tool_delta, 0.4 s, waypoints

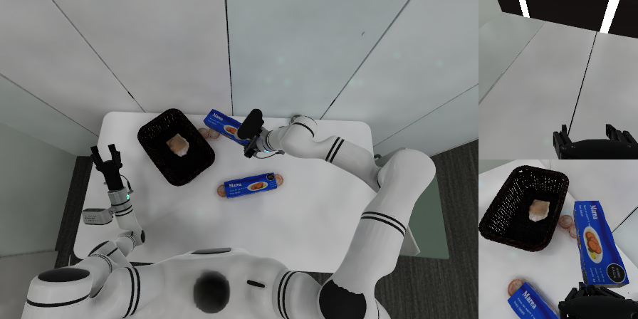R 24 795 274, -35 91 22, 56 1 83, 1. L -431 688 232, -16 -52 84, 94 -34 -4, 62. Camera 958, -1 96 28, 100 1 0

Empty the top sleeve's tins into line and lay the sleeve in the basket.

R541460504496504511499
